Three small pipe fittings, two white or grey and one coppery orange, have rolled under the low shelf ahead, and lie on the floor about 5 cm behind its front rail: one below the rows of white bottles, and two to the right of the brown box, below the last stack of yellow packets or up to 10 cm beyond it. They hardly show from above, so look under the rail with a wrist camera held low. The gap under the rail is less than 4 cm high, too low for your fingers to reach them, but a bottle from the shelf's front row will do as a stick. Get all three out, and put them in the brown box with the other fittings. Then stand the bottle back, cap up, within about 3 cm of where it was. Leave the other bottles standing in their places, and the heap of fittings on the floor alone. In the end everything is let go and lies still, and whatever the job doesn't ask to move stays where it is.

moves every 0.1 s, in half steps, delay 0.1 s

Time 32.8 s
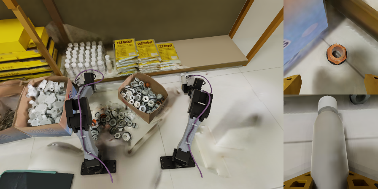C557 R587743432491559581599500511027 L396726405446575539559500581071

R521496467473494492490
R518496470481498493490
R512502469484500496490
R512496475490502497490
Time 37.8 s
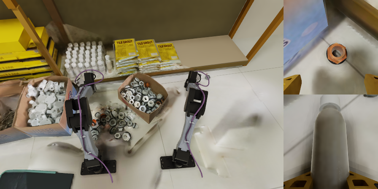C557 R600743432540571558584496446026 L396726404446575539559500581071

R419484513510442499490
R417484512510442499490
R416484510510440499490 L490520517503506507500
R418486508512444500490 L479536531508512511500
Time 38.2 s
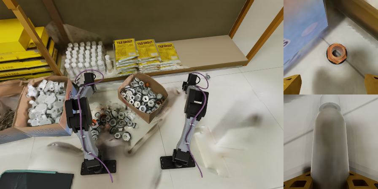C557 R592743429525572565594496467026 L396726405446575539559500581071

R432484510512454500490 L479538533508514511500
R436486511512458502490 L476548537507512509500
R440486510510460501490 L480554538505510507500
R442486508510462501490 L485562534501510506500
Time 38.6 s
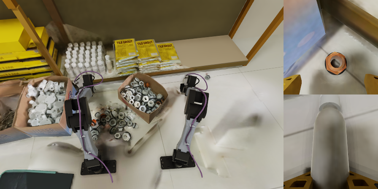C557 R585743427512572569599497486027 L393728408445570545563499578071

R450486509510468501490 L490558527499508504500
R452488509510470501490 L491552521498506502500
R454488510510472501490 L491546519
R456488510510474501490 L491546517
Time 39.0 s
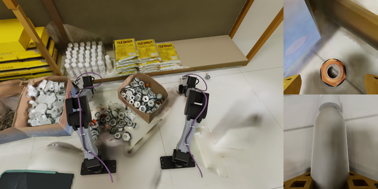C557 R580743426503572570600497498027 L391733411445568548565500576071

R456488508510476501490 L491546517
R456488508508476501490 L493542519
R456488508508476503490 L493538521
R460488510508478503490 L493532521
